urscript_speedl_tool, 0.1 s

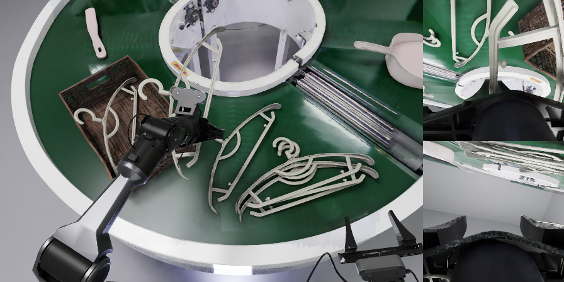R 300 715 179, -5 8 100, -97 24 -7, 85. L -70 665 404, 22 76 62, -96 6 26, 10. Camera 879, -6 87 48, 100 7 0

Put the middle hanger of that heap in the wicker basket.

speedl(in_tool([0.000, 0.000, 0.000, 0.00, 0.00, 0.00]), a=5) # right
rq_move(0) # right
speedl(in_tool([-0.003, 0.146, 0.022, -0.39, 0.06, 0.01]), a=5) # left
rq_move(255) # left
